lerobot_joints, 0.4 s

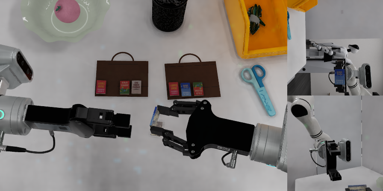R joints -2 95 -117 -83 -47 -56 68, 279 -35 224, 31 94 -17, 95 -32 -1, 31. L joints -65 -109 96 -39 61 123 -115, 261 26 262, -14 -99 0, 0 0 100, 39. Camera 99 0 785, 37 -1 -93, -3 -100 0
{"right_j1.pos": -2.1, "right_j2.pos": 95.5, "right_j3.pos": -116.7, "right_j4.pos": -82.8, "right_j5.pos": -46.8, "right_j6.pos": -55.5, "right_j7.pos": 68.1, "right_grip.pos": 50, "left_j1.pos": -64.6, "left_j2.pos": -109.0, "left_j3.pos": 95.7, "left_j4.pos": -38.8, "left_j5.pos": 61.3, "left_j6.pos": 123.3, "left_j7.pos": -114.6, "left_grip.pos": 63}

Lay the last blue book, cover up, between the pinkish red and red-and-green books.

{"right_j1.pos": -2.6, "right_j2.pos": 100.9, "right_j3.pos": -113.8, "right_j4.pos": -73.8, "right_j5.pos": -41.6, "right_j6.pos": -66.0, "right_j7.pos": 59.1, "right_grip.pos": 40, "left_j1.pos": -64.5, "left_j2.pos": -108.9, "left_j3.pos": 95.2, "left_j4.pos": -38.7, "left_j5.pos": 61.8, "left_j6.pos": 123.0, "left_j7.pos": -115.0, "left_grip.pos": 62}
